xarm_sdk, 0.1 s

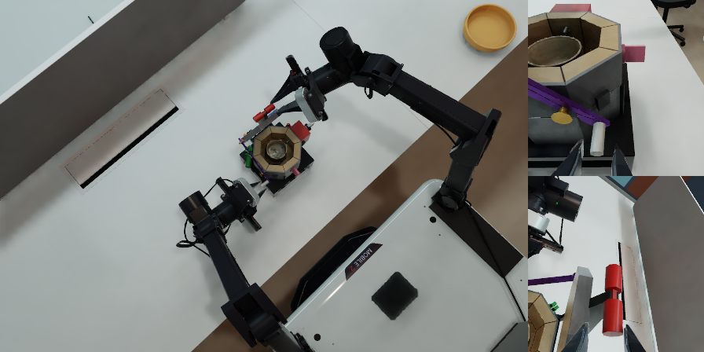R 455 -59 314, 34 86 -38, 79 -4 61, 27. L 376 83 113, -5 -94 -33, -100 7 -5, 23. Camera 204 200 1200, 17 -13 -98, -69 -73 -2
right.set_servo_cartesian([455.4, -58.8, 314.0, 122.1, -43.6, 135.0])
right.set_gripper_position(262)
left.set_servo_cartesian([376.3, 83.4, 113.5, -171.8, -70.3, -101.6])
left.set_gripper_position(219)

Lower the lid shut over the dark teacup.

right.set_servo_cartesian([460.5, -53.8, 315.1, 120.6, -42.6, 135.0])
right.set_gripper_position(268)
left.set_servo_cartesian([376.8, 78.3, 112.6, -170.9, -70.0, -102.2])
left.set_gripper_position(228)
